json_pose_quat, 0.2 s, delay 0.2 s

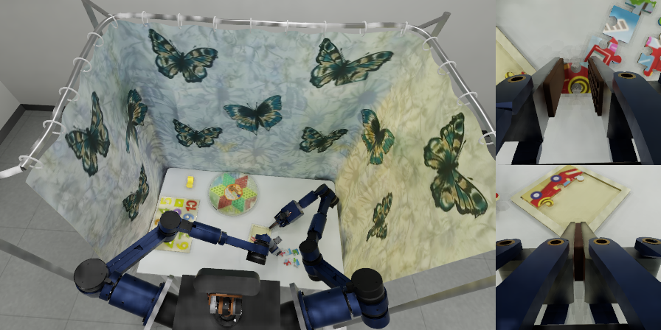R 410 -165 22, -37 67 -64, 87 49 0, 0. L 296 -178 36, 21 -24 -95, -76 -65 0, 21. Camera -146 -44 1390, 57 2 -82, 6 -100 2
{"right": {"position": [0.410, -0.165, 0.022], "rotation": [0.365, -0.457, -0.782, -0.216], "gripper": 0.000}, "left": {"position": [0.296, -0.178, 0.036], "rotation": [0.065, 0.897, -0.413, 0.146], "gripper": 0.021}}

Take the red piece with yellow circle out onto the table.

{"right": {"position": [0.408, -0.166, 0.020], "rotation": [0.365, -0.458, -0.783, -0.210]}, "left": {"position": [0.249, -0.209, 0.037], "rotation": [0.096, 0.811, -0.559, 0.144], "gripper": 0.018}}
